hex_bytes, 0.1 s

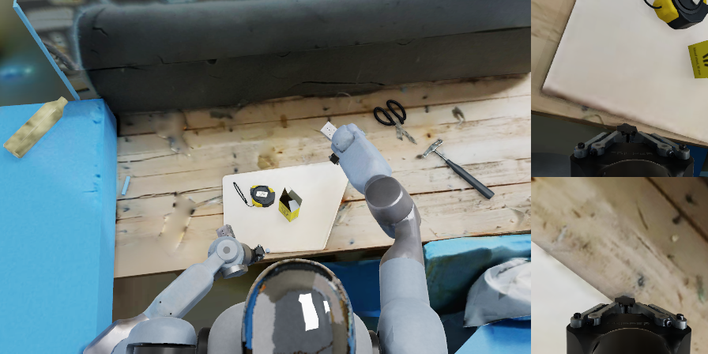R 265 1445 725, 7 95 29, 68 -26 68, 0. L -9 1445 361, 32 92 20, 86 -38 35, 0. Camera 1455, 0 91 41, 100 0 0

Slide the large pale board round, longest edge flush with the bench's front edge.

7B47E37F58217E3801FFF8287EC7F780A813802FFF
